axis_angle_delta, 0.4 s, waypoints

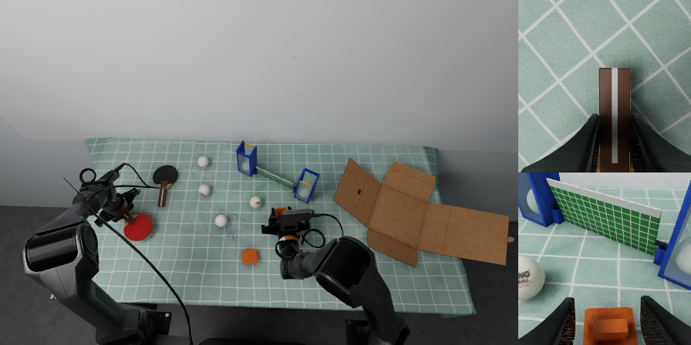R 351 -68 37, 88 13 -45, 14 -99 -2, 46. L 330 438 39, 11 20 -97, 80 -60 -3, 22. Camera -7 -4 911, 50 1 -87, 3 -100 0

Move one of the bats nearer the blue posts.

right position: -1.2 0.4 2.8; rotation: -0.27 0.30 0.91 3.4; gripper: 4.6
left position: -1.2 -5.1 1.5; rotation: 0.01 0.10 -1.00 28.4; gripper: 0.0
